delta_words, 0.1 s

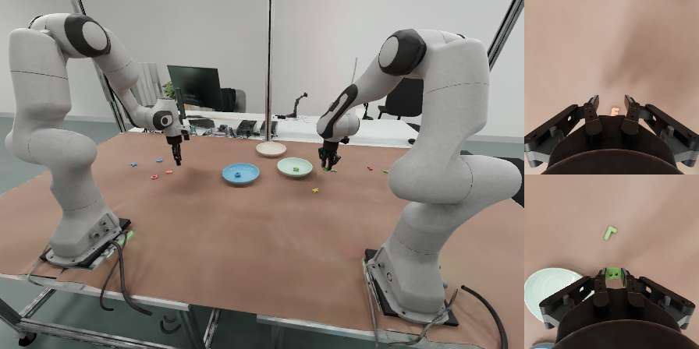R 346 560 992, 0 100 1, 54 1 -84, 29. L -457 559 1046, -1 100 -1, 25 0 -97, 52. Camera 625, 0 53 85, 100 0 0

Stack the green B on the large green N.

R left 16 up 1 away 5 ccw 4 tipright 1 close 29 L left 34 up 1 away 6 tipaway 0 close 1
